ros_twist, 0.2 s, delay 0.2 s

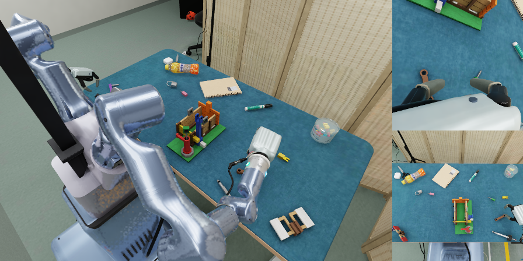R 376 -321 164, 29 49 -82, 89 19 42, 37, tips -6 67 134, -4 126 141, -12 86 85, -30 85 81, -49 91 78. L 203 534 66, 9 -33 -94, 97 26 0, 35, tips -8 66 135, -6 124 142, 5 86 86, 23 87 81, 41 93 79. Camera -130 -521 780, 49 47 -73, 68 -73 0

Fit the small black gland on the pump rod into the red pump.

right_twist: {linear: {x: 0.000, y: 0.000, z: 0.000}, angular: {x: 0.00, y: 0.00, z: 0.00}}
right_gripper: {position: 0.039}
right_thumb: {thumb_x: 0.000, thumb_y: 0.000, thumb_z: 0.000}
right_index: {index_x: 0.000, index_y: 0.000, index_z: 0.000}
right_middle: {middle_x: 0.000, middle_y: 0.000, middle_z: 0.000}
right_ring: {ring_x: 0.000, ring_y: 0.000, ring_z: 0.000}
right_little: {little_x: 0.000, little_y: 0.000, little_z: 0.000}
left_twist: {linear: {x: 0.001, y: -0.010, z: -0.083}, angular: {x: 0.00, y: 0.00, z: 0.00}}
left_gripper: {position: 0.040}
left_thumb: {thumb_x: 0.000, thumb_y: 0.000, thumb_z: 0.000}
left_index: {index_x: 0.000, index_y: 0.000, index_z: 0.000}
left_middle: {middle_x: 0.000, middle_y: 0.000, middle_z: 0.000}
left_ring: {ring_x: 0.000, ring_y: 0.000, ring_z: 0.000}
left_little: {little_x: 0.000, little_y: 0.000, little_z: 0.000}
